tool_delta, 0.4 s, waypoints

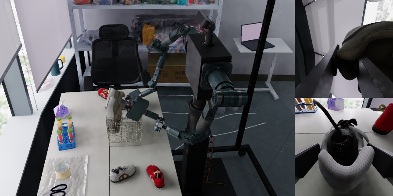R -191 1352 1886, -87 48 -5, -6 0 100, 80. L -160 1068 1512, -88 -48 -2, -48 88 -1, 18. Camera 1386, 0 56 83, 100 0 0

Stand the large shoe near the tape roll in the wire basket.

R500500500500500500460 L500501500499500501534
